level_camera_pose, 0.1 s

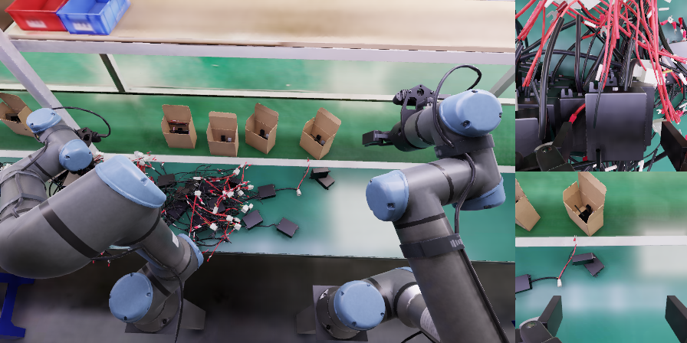R 346 573 456, 0 87 49, 100 1 -3, 88. L -574 847 503, 0 100 0, 100 0 -10, 76. Camera 1015, 1 84 54, 100 -1 0
R587643364500587549600501497088 L357712376500600500600500490076

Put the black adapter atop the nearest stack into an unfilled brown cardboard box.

L357714376500600499600500490076
